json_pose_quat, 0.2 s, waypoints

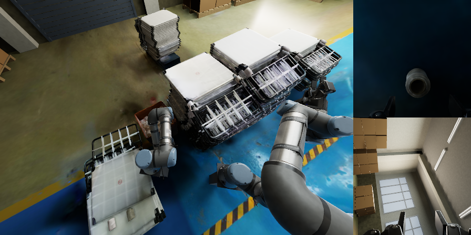R 452 -609 1111, 93 -18 32, -33 0 94, 43. L 276 220 122, 0 0 -100, -25 97 0, 70. Camera -116 -2 1587, 49 14 -86, 15 -99 -8
{"right": {"position": [0.452, -0.609, 1.111], "rotation": [0.610, 0.461, 0.355, 0.538], "gripper": 0.043}, "left": {"position": [0.276, 0.220, 0.122], "rotation": [0.002, 0.127, -0.992, 0.000], "gripper": 0.070}}

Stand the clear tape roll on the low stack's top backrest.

{"right": {"position": [0.452, -0.608, 1.111], "rotation": [0.610, 0.460, 0.353, 0.540], "gripper": 0.042}, "left": {"position": [0.279, 0.217, 0.046], "rotation": [0.003, 0.128, -0.992, 0.000]}}
